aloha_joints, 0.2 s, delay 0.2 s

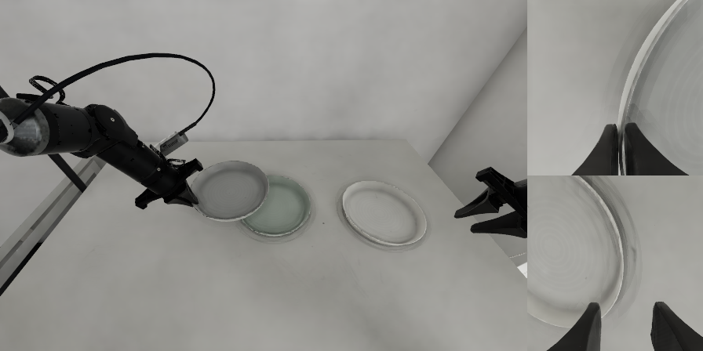R joints -27 92 -55 28 55 2, 300 -353 108, 27 29 -92, -65 -64 -40, 27. L joints -6 108 -70 -30 48 -13, 381 183 65, 16 -36 -92, 39 -83 40, 3. Camera 87 21 430, 71 0 -70, 0 -100 0
[-0.107, 1.890, -1.218, -0.529, 0.833, -0.224, 0.03, -0.463, 1.601, -0.968, 0.495, 0.966, 0.036, 0.30]

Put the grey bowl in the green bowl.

[-0.326, 2.003, -1.408, -0.500, 0.884, -0.299, 0.00, -0.463, 1.601, -0.968, 0.495, 0.966, 0.036, 0.29]
